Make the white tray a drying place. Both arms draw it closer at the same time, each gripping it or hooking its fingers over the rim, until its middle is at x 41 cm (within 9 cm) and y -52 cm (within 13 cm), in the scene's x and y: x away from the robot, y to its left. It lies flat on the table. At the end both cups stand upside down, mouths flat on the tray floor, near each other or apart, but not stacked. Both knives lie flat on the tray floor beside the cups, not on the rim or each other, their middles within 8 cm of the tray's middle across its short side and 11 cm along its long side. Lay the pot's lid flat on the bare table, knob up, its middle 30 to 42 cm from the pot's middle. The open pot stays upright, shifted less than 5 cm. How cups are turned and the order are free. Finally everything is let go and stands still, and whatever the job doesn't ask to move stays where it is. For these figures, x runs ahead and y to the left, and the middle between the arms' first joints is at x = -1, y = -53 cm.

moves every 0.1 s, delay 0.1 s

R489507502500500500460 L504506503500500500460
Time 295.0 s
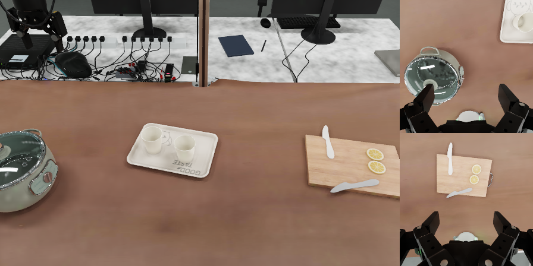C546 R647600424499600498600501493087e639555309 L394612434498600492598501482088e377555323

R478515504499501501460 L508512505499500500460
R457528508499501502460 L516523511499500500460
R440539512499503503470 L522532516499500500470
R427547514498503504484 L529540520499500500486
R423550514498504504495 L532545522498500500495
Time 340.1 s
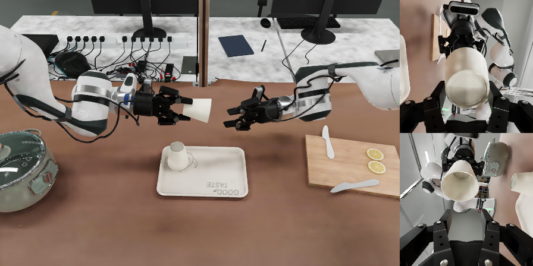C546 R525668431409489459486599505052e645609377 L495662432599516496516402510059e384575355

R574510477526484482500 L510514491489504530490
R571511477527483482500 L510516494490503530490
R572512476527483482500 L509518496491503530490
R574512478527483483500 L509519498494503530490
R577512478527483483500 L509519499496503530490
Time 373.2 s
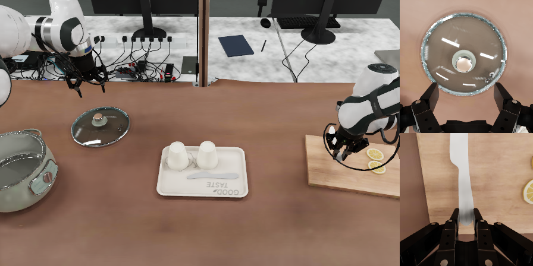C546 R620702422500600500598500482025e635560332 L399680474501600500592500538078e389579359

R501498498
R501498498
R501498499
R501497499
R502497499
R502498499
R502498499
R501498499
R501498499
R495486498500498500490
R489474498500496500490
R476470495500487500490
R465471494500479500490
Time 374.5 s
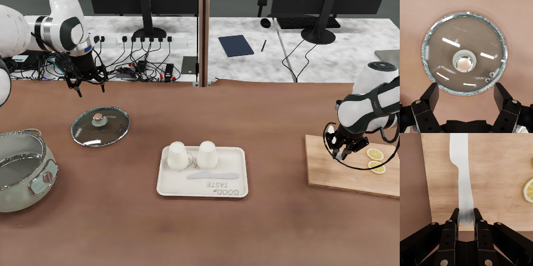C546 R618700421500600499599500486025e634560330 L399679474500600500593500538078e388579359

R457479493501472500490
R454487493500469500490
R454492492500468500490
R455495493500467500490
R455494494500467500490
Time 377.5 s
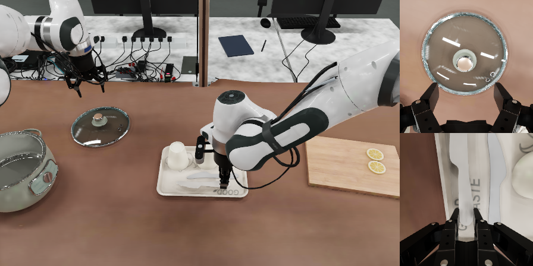C546 R521712399500600496507504600025e606579350 L399679474500600499592500538078e388579359

R495509510504501500490
R496509510504501499490
R496509510504501499490
R496509510504501499490
R496509510504501499490
R496509510504501500490
R495508508
R495507505
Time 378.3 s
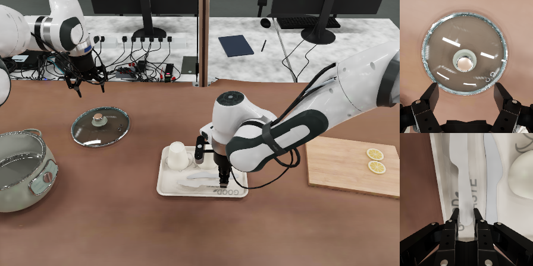C546 R521712400501600499507501600025e605579350 L399679474500600499592500538078e388579359

R496506504
R497505504
R497505504
R497505503
R497504503
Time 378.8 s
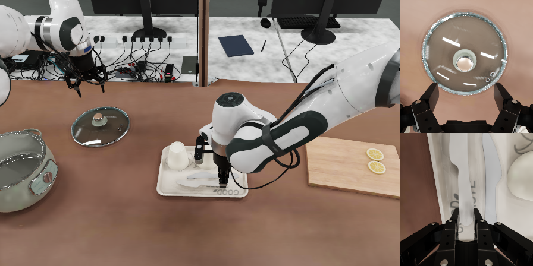C546 R521713400500600500507500600025e605580350 L399679474500600499592500538078e388579359

R497504503
R498503502
R498503502
R499502502
R499502501
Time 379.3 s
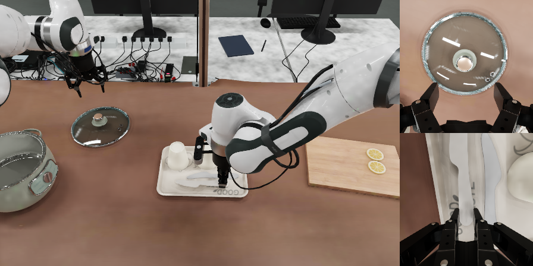C546 R520714401500600500507500600025e605580351 L399679474500600499593500538078e388579359

R499502501
R499502501
R499502501
R499502501
hold
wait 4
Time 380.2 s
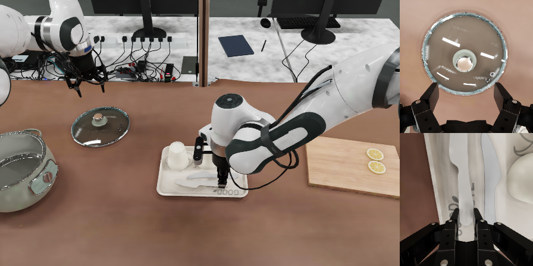C546 R520714401500600500508500600025e604581351 L399679474500600500593500538078e388579359

hold
R501502501
R501505501
R501508502500501499490
R500510502
R500510502
R499510502
R499507501499501501514
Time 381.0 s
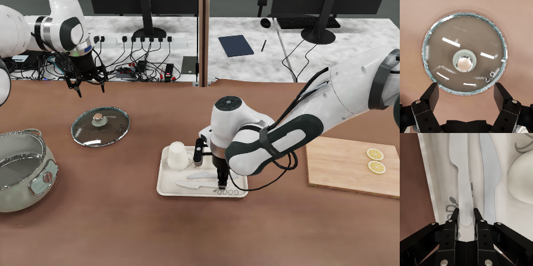C546 R520717402501600500508500600025e604582352 L399679474500600500593500538078e388579359

R499504501499501501512
R500502500499501500512
R500501500500500500505
hold
hold
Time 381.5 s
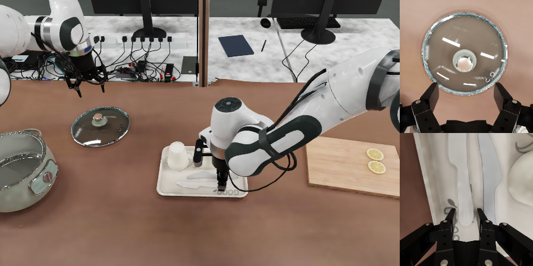C546 R520718402500600500509500600037e603582352 L399679474500600500593500538078e388579359

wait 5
R502489500
R503477500
R505455499
R509434498
R522420494498500499540
R534413492497500499540
R554424490497499499540
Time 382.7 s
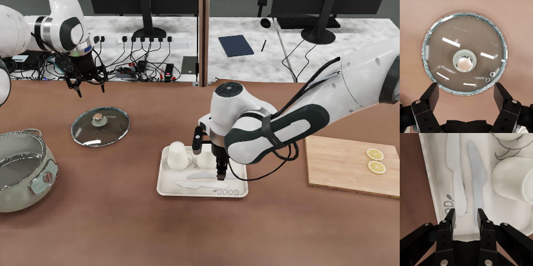C546 R520703405500600502510498599045e607577348 L399679474500600500593500538078e388579359

R570438487497499499536
R583453485497499499525
R588461483497499499513
R589464482497499499500
R588464481
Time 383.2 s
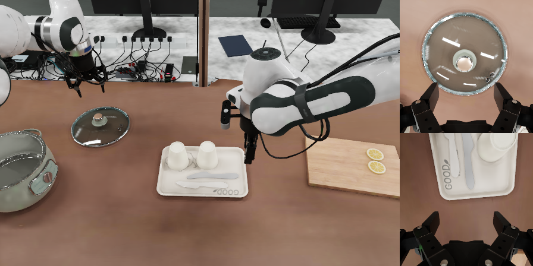C546 R542682408500600502510499600087e619563332 L399679474500600500593500538078e388579359

R583465481
R579465482
R565471483
R551477483
R531486483
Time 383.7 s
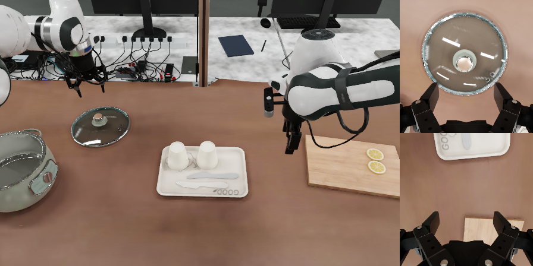C546 R569671407501600501510498600087e626556314 L399679474500600500593500538078e388579359

R517493483
R508497484497499502500
R505498485497499502500
R504498486497499502500
R504497487497499502500
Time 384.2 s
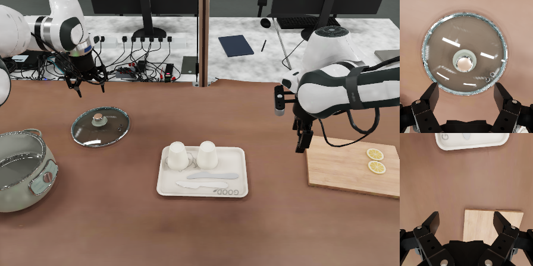C546 R574669406502600502510498599087e627555309 L399679474500600500593500538078e388579359

R504497487497499502500
R504497487497499502500
R504497487497499502500
R504497487497499502500
R504496489
R504496492
R502497495
R501499496
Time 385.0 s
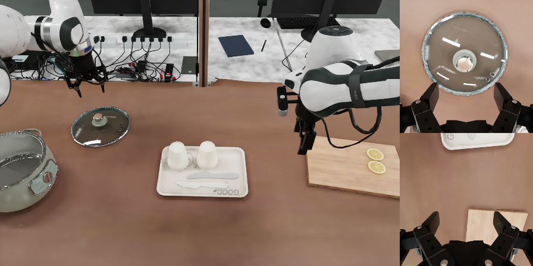C546 R575668404501600500509500600087e627555307 L399679474500600500593500538078e388579359

R500500497
R499500498
R499500498
hold
hold
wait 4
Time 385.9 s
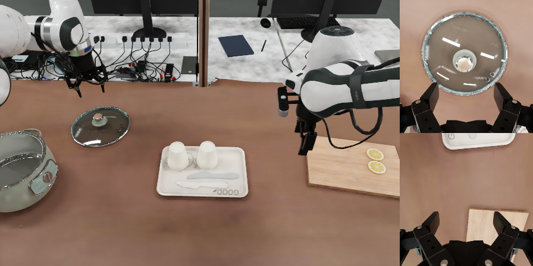C546 R575668403501600499509501600087e627555306 L399679474500600500593500538078e388579359

hold
hold
hold
hold
hold
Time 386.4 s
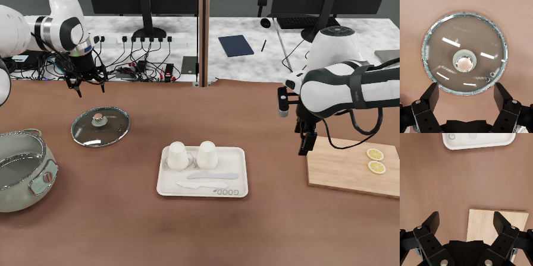C546 R575668403501600499509500600087e627555306 L399679474500600500593500538078e388579359

hold
hold
hold
hold
hold
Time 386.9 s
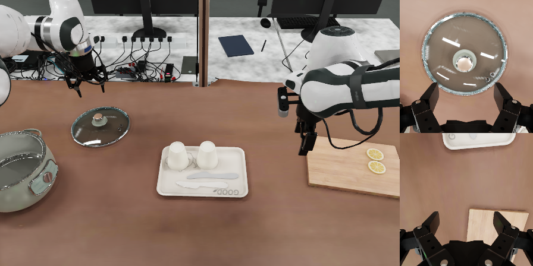C546 R575668403501600499509501600087e627555306 L399679474500600500593500538078e388579359

hold
hold
hold
hold
hold
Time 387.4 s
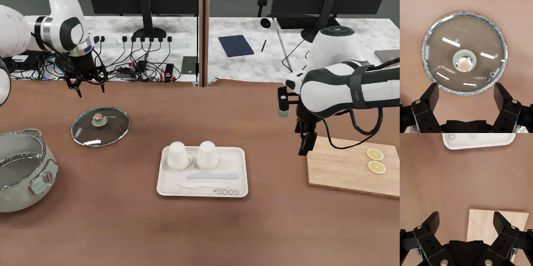C546 R575668403501600499509501600087e627555306 L399679474500600500593500538078e388579359

done
